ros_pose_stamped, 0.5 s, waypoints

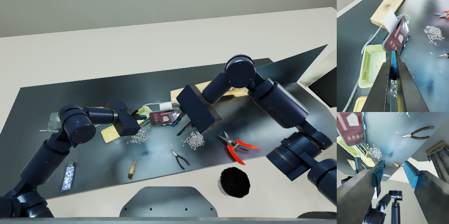R 436 -34 165, -23 54 -81, -87 -49 -7, 35. L 526 112 98, 39 -59 -71, -83 -57 1, 0. Base. Head 0 57. Camera 157 -1 720, 54 0 -84, 0 -100 0
right_pose: {position: {x: 0.4363, y: -0.0336, z: 0.1651}, orientation: {x: -0.826, y: 0.471, z: 0.247, w: 0.186}}
right_gripper: {position: 0.0352}
left_pose: {position: {x: 0.5262, y: 0.1116, z: 0.0978}, orientation: {x: 0.818, y: -0.429, z: 0.336, w: 0.183}}
left_gripper: {position: 0.0000}
base: {forward: 0.0000, left: 0.0000, turn_left: 0.000}
head: {pan: 0.000, tilt: 0.999}

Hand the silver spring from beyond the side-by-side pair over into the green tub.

right_pose: {position: {x: 0.4362, y: -0.0337, z: 0.1650}, orientation: {x: -0.826, y: 0.471, z: 0.247, w: 0.185}}
right_gripper: {position: 0.0344}
left_pose: {position: {x: 0.5654, y: 0.1553, z: 0.0690}, orientation: {x: 0.843, y: -0.388, z: 0.337, w: 0.161}}
base: {forward: 0.0000, left: 0.0000, turn_left: -0.001}
